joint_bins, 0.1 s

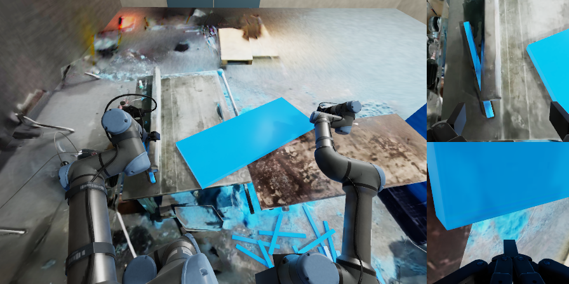R joints -112 -166 -25 -49 112 225, 928 -708 57, 58 16 -80, 69 43 59, 0. L joints -64 -70 -117 -55 81 16, 484 347 342, 47 7 -88, 13 -99 -1, 88. Camera -47 65 997, 62 -2 -78, -2 -100 1

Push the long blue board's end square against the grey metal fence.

128 129 127 123 131 128 0 128 128 128 128 128 128 254
